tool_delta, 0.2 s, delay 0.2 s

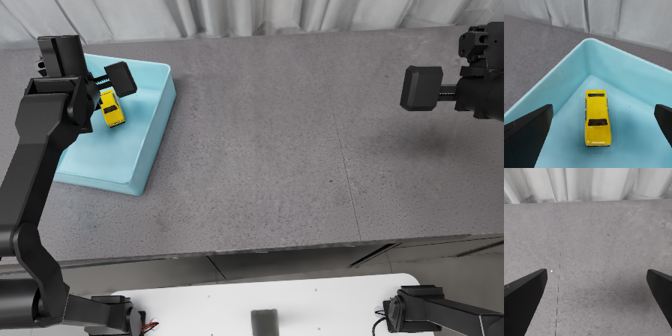R 305 412 349, -3 66 75, 100 2 2, 86. L -350 527 440, -33 61 72, 91 1 41, 85. Camera 686, -1 90 43, 100 1 0

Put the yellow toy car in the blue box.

done
